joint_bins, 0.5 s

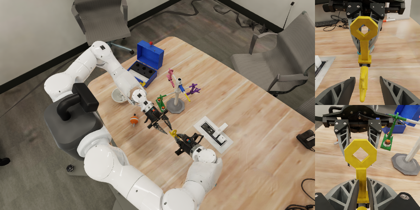R joints 22 -17 -53 -92 58 -30 56, 354 -212 175, 1 85 -53, 99 7 13, 12. L joints 4 -59 34 -106 -67 -10 1, 344 -147 157, 13 -92 -38, -99 -10 -11, 33. Camera 44 -447 1146, 31 41 -86, 79 -61 0

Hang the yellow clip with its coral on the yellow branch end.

132 130 127 123 120 137 121 14 125 134 129 123 129 128 127 103
